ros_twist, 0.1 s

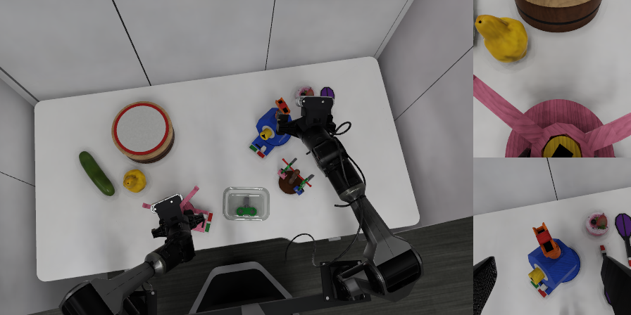R 425 -202 293, 71 9 -70, -6 -98 -19, 89. L 234 153 98, 46 12 -88, 20 -98 -3, 44. Camera 65 2 1257, 27 -3 -96, -13 -99 0

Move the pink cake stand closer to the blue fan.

right_twist: {linear: {x: 0.000, y: 0.000, z: 0.000}, angular: {x: 0.00, y: 0.00, z: 0.00}}
right_gripper: {position: 0.090}
left_twist: {linear: {x: 0.000, y: 0.000, z: 0.000}, angular: {x: 0.00, y: 0.00, z: 0.00}}
left_gripper: {position: 0.025}
